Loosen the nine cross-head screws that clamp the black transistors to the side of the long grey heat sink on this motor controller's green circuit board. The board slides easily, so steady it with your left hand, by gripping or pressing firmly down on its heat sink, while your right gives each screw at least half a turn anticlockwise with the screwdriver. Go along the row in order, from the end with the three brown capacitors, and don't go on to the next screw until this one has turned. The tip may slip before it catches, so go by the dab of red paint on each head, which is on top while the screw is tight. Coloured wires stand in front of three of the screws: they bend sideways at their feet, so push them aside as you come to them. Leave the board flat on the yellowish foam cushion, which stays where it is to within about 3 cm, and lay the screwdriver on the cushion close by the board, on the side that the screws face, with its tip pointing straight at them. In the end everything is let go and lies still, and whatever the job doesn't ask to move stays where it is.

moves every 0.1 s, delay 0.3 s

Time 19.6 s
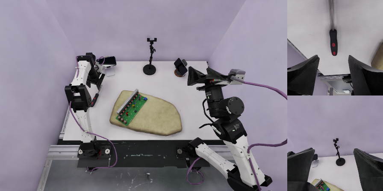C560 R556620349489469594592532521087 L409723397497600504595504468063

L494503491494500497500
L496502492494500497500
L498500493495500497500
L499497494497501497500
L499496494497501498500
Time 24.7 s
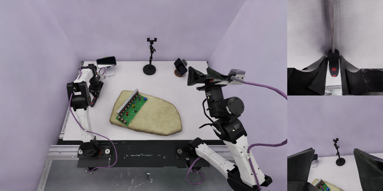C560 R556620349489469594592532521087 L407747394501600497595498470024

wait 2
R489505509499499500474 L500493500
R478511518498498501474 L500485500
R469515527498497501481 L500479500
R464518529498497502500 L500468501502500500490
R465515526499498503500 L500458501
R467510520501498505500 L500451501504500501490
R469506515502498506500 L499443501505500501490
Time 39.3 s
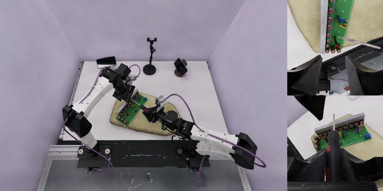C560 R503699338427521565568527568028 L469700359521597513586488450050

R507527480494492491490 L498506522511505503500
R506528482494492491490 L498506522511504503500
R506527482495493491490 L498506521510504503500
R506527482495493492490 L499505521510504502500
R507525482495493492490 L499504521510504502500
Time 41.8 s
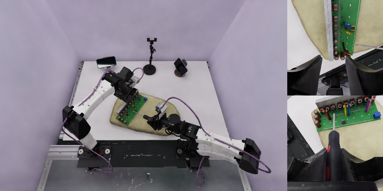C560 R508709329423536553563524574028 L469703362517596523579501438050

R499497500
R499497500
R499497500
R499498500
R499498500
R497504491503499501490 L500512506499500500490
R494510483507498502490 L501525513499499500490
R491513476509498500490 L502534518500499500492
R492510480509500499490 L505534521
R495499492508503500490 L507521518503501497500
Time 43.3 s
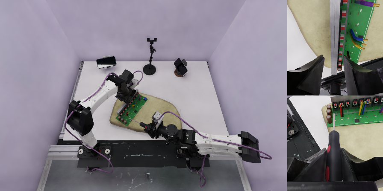C560 R503712318419530550556516581028 L468716367514597520581501441041

R500503510498507501490 L507507507502502498500
R499503510496506503490 L506508507502502498500
R499503509495505503490 L506508506502502498500
R497502509494505504490 L505504505502502498500
R496503508492505505490 L505501505502502498500
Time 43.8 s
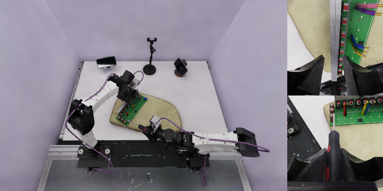C560 R501714316420531551557513581028 L469720368514597521581501441041

R494504507491504505490 L505499504502502498500
R496502505493503504490 L504499504502502498500
R497500504495502503490 L504499504502502498500
R499498502497501503490 L504499503
R499498503498501502490 L503499501
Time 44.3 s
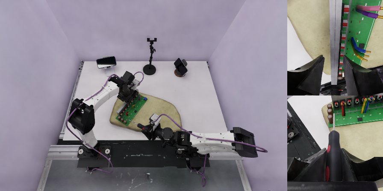C560 R500716318421531553560520577028 L469721369514597521581501441041

R500499503 L502500500
R501500503
R501501503
hold
hold
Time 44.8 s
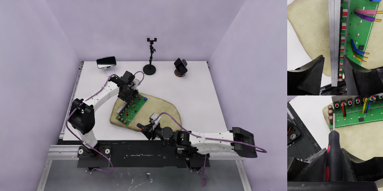C560 R499715318421531553560523577028 L470721370516596522580501440040

hold
hold
hold
L500499500500500500460
L500499500500500500460
L500499500500500500474
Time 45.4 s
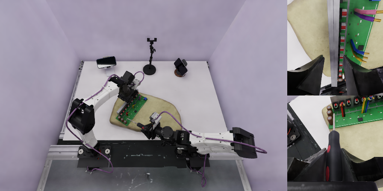C560 R499715318421531553560524576028 L470721370516596522580500440040

L499499500500500501485
L499499500500500501485
L499499500500500501485
L499502500
L499505500
L499505500
L499505500
L499505500
L499505500
L499504500
L500504500
L500504500
L500504499
L500504499
L500504499
L500504500
L500504499
L500504499
L498511492496500502490
L495518485491500504490
L493524479488500505490
L492528475486500506490
L490531472484501507490
L490531472484501507490
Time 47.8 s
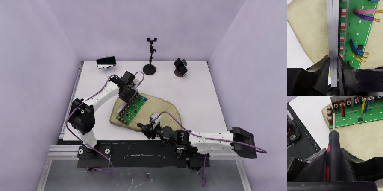C560 R499715318421531553560524576028 L470721370517596522580500439016

L489534469482501508490
L488536467481501508490
L488537465480501509490
L487539464479501509490
L487541462478501510490
L485543460477500510490
L485543460476500510490
L485542461477500510490
L485541461477501510490
L486540461477501510490
L485540461477501510490
L485540461477500510490
L485540461477500510490
L485539461478500510490
L486539461478501510490
R497500501497501502490 L485539461478501510490
R495500503495502503490 L485540461477501510490
R493501505492503505490 L485540461477500510490
R491499506491503506490 L485540461477500510490
R490495505491502508490 L485539461478500510490
R490492503493501508490 L486539461478501510490
R489490502493501509490 L485540461477501510490
R488491503493501509490 L485540461477501510490
R487492504492502509490 L485540461477500510490
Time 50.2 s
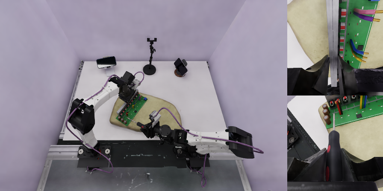C560 R498718321423534554563532570028 L470721370517596522580500439016

R487492505491502509490 L486539461478500510490
R486490505491502510490 L486539461478500510490
R487488504493501510490 L485539461478501510490
R488485502481505518490 L485540461477501510490
R489483500469508527490 L485540461477501510490
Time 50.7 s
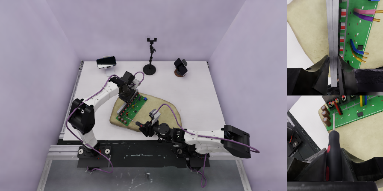C560 R496720322423535553564542565028 L470721370517596522580500439016

R491484500458512533490 L485540461477500510490
R493488498452513536490 L485539461478500510490
R494492495449513537490 L486539461478500510490
R494492494448514538490 L485540461477501510490
R494489496447514539490 L485541461477501510490
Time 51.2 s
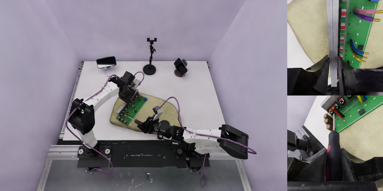C560 R494718324421532553555575537028 L470721370517596522580500439016

R494486498447515540490 L485540461477501510490
R494485501455513535490 L486539461478500510490
R493485503463511530490 L485539461478500510490
R492484504477507522490 L485539461478500510490
R492486504487503515490 L485540461477501510490
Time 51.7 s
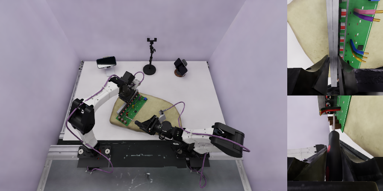C560 R493719322420531550521594475028 L470721370517596522580500439016

R492489503494501509490 L485541461477501510490
R492491503497500506490 L485541461477501510490
R492492503499500504490 L485539461477500510490
R491492504500499504490 L486539461478500510490
R489490504500499504490 L486539461478500510490
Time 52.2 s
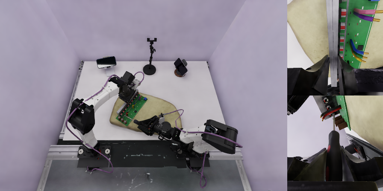C560 R491718323418528551504590456028 L470721370517596522580500439016

R488489505500499504490 L485540461477501510490
R487487505501499504490 L485540461477501510490
R487486506501499505490 L485540461477501510490
R487487506501499504490 L486539461478500510490
R487488506501499504490 L486539461478500510490
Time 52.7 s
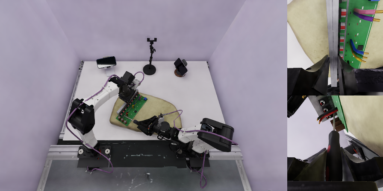C560 R490720324419530550505589455028 L470721370517596522580500439016

R487487505502499504490 L485539461478500510490
R487488505502499504490 L485540461477501510490
R487489506501499504490 L485540461477501510490
R486488507501499504490 L485540461477501510490
R487487506502499504490 L486539461478500510490
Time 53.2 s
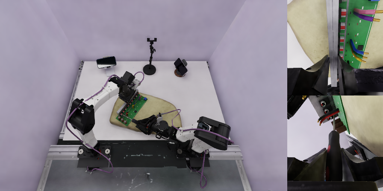C560 R488720326419530550504589455028 L470721370517596522580500439016

R490486504502499504490 L486539461478500510490
R492486502502499504490 L485540461477500510490
R492486502502499504490 L485540461477501510490
R492486502502499504490 L485540461477501510490
R492486502502499504490 L486539461478501510490
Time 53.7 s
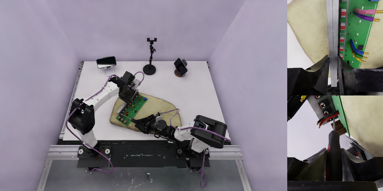C560 R487721327419530550504589454028 L470721370517596522580500439016

R492486502502499504490 L486539461478500510490
R500500500500500500490 L485539461478500510490
L485540461477500510490
L485540461477501510490
L485541461477501510490
R502501499501499502490 L485539461478501510490
R505502498502499503490 L486539461478500510490
R507503497502499504490 L486539461478500510490
R500500500500500500490 L485540461477500510490
R500500500500500500490 L485540461477501510490
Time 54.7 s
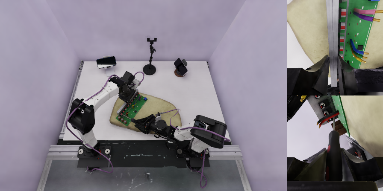C560 R487721327419529550504589455028 L470721370517596522580500439016

L485540461477501510490
L485539461478501510490
R503500499 L486539461478500510490
R506500498500499501490 L485539461477500510490
R506500498 L485540461477500510490
R507497497501499501490 L485540461477501510490
R507494495503498501490 L485540461478501510490
R508492494504498501490 L485539461478501510490
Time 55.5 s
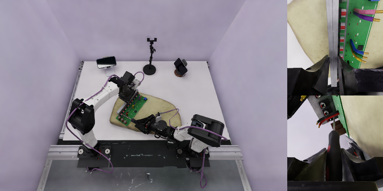C560 R487721327418528550504590457028 L470721370517596522580500439016

R509490493506497500490 L486539461478500510490
R509489493509497498490 L485540461477500510490
R509488493511496497490 L485541461477500510490
R500500500500500500490 L485540461477501510490
R500500500500500500490 L486539461478501510490
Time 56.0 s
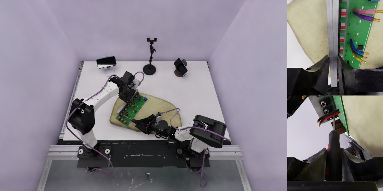C560 R488720326417526550505591460028 L470721370517596522580500439016

R500505500 L485539461478501510490
R502504499 L486539461478500510490
R502505499 L486540461477500510490
R503502498498500497490 L486541461477500510490
R504500496497501495490 L486540461477500510490
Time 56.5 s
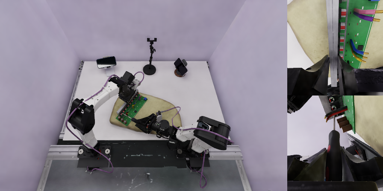C560 R488717326416523550504593463028 L470721370517596522579500439016

R505498495497501495490 L485540461478500510490
R505497495499500495490 L486539461478500510490
R505502496501500495490 L486539461478500510490
R505506496501500493490 L486540461477500510490
R506505495505499493490 L485540461477500510490
R506501494508498492490 L486540461477500510490
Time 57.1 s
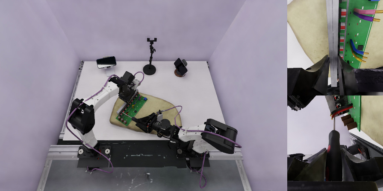C560 R489713325416523550504593463028 L470721370517596522579500439016

R506499493510497492490 L486539461478500510490
R506502494509497492490 L486539461478500510490
R505506492510497490490 L485539461478500510490
R505510491510497489490 L486540461477500510490
R506512489511497488490 L486540461477500510490
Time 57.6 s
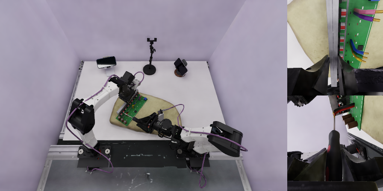C560 R490710324416523550508595470028 L470721370517596522579500439016

R506512489512497488490 L486540461477500510490
R506512492510498490490 L486540461478500510490
R506514494520496482490 L485540461477500510490
R506516496531493475490 L486539461478500510490
R506514497541491469490 L486539461478500510490
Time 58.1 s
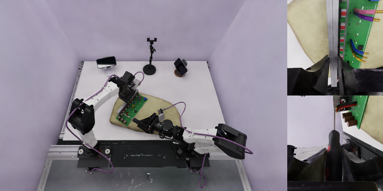C560 R491710322416523549515597482028 L470721370517596522579500439016

R504510499546489466490 L486539461478500510490
R504511500549488464490 L486540461477500510490
R505513500550488463490 L486540461477500510490
R507515500544490466490 L486540461478500510490
R507514501537492470490 L485540461478500510490
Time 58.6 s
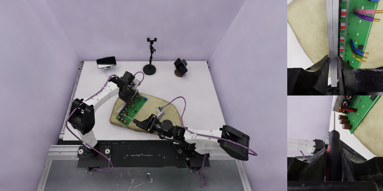C560 R491711321417525550540588524028 L470721370517596522579500439016

R507510502506501492490 L486539461478500510490
R506507503478508511490 L486540461477500510490
R505506502454514527490 L486540461477500510490
R505507499441517536490 L486540461477500510490
R504508496434517540490 L485540461478500510490
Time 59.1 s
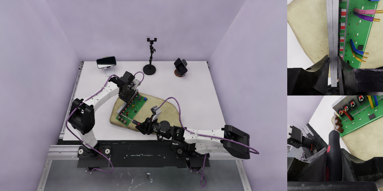C560 R491713321418527550554567551028 L470721370517596522579500439016

R502507494431516543490 L485540461477500510490
R500504498442514537490 L486539461478500510490
R499501501454512530490 L486540461477500510490
R499498503471508519490 L486539461478500510490
R499499502483504512490 L486540461478500510490
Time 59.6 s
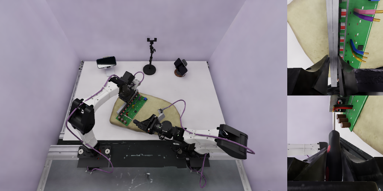C560 R491714321417527550519596481028 L470721370517596522579500439016

R500504502491502505490 L486539461478500510490
R499509502495501501490 L486540461477500510490
R499510502497501500490 L485540461477500510490
R497508502 L486540461477500510490
R497506503 L486539461478500510490
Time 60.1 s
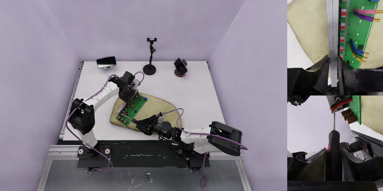C560 R489712322416524550501591458028 L470721370517596522579500439016

R496504504 L486539461478500510490
R495502504 L486539461478500510490
R495501504 L486540461477500510490
R495502503 L485540461477500510490
R495503503 L486540461478500510490
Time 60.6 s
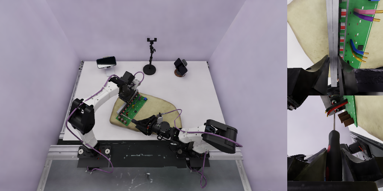C560 R488714323417524550501590457028 L470721370517596522579500439016

R495504504 L486539461478500510490
R495504504 L486539461478500510490
R495504504 L486540461477500510490
R495504504 L486540461477500510490
R496504503 L486540461477500510490
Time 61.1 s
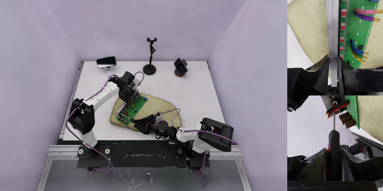C560 R486714324417524550500590457028 L470721370517596522579500439016

R500500500 L486540461478500510490
R500500500500500500490 L486540460478500510490
R501500500 L486539461478500510490
L486540461478500510490
R504499499499499500490 L486541461477500510490
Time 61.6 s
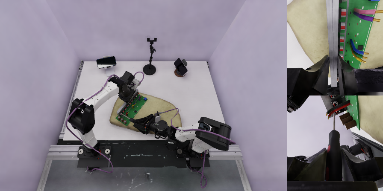C560 R485714325416523550500590457028 L470722370517596522579500439016

R506498499499498499490 L486540461478500510490
R507498499 L486540461478500510490
R508499496 L486539461478500510490
R509503493501498497490 L486541461477500510490
R511507492502498495490 L486541461477500510490
R512509491502498495490 L486540461478500510490
R514513491504497492490 L486539461478500510490
R514516490505497490490 L486539461478500510490
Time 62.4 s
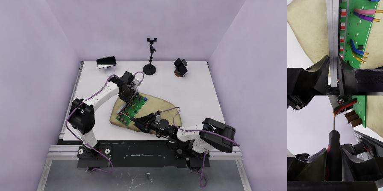C560 R486710325415520549497591458028 L470721370517596522579500439016

R515517490507497489490 L486540461478500510490
R515517491508497489490 L486540461478500510490
R513522492508497488490 L486540461478500510490
R511527493509497487490 L486541461477500510490
R510529494509497486490 L486541461477500510490
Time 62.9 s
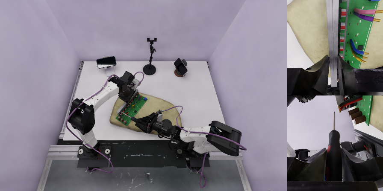C560 R489707323414517548500594465028 L470721370517596522579500439016

R510530495509497486490 L486541461477500510490
R509528496508497487490 L486539461478500510490
R509526496520494480490 L486539461478500510490
R508525496533491472490 L486539461478500510490
R508524496543488464490 L486540461478500510490
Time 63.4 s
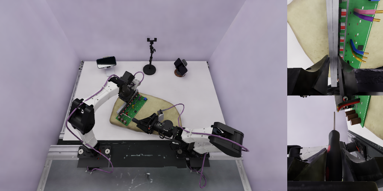C560 R490710322414519548508597476028 L470721370517596522579500439016

R506517497549487462490 L486540461478500510490
R504512498552486461490 L486540461478500510490
R506515499554486459490 L486540461478500510490
R507519498546489462490 L486541461477500510490
R508519500539491467490 L486541461477500510490
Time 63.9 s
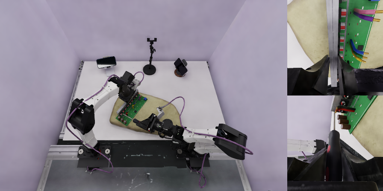C560 R491712323415523548537590522028 L470721370517596522579500439016

R508515502507500490490 L486541461477500510490
R507511502478508510490 L486539461478500510490
R506509501454514526490 L486539461478500510490
R505510499441516535490 L486539461478500510490
R503510496434516540490 L486540461478500510490
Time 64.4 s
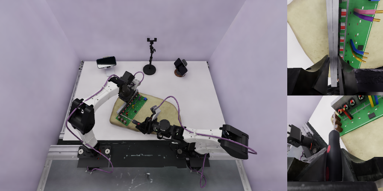C560 R492714322417528548552568552028 L470722370517596522579500439016

R501505494431516544490 L486540461478500510490
R500498496443514539490 L486540461478500510490
R499493500455511532490 L486540461477500510490
R498491502472507522490 L486541461477500510490
R498494502484504513490 L486540461477500510490
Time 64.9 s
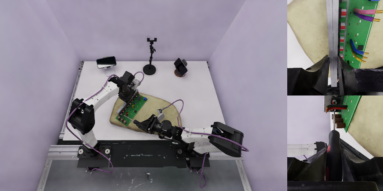C560 R492718322417527548520596480028 L470722370517596522579499439016

R499501500491502506490 L486539461478500510490
R499505500495501502490 L486539461478500510490
R497506501497500501490 L486539461478500510490
R496506502 L486540461478500510490
R495505502 L486540461478500510490
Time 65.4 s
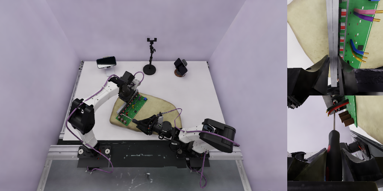C560 R490714323415522548500591459028 L470721370517596522579499439016

R495502503 L486540461478500510490
R495501503 L486540461477500510490
R500500500 L486541461477500510490
L486540460477500510490
R501500500 L486539460478500510490
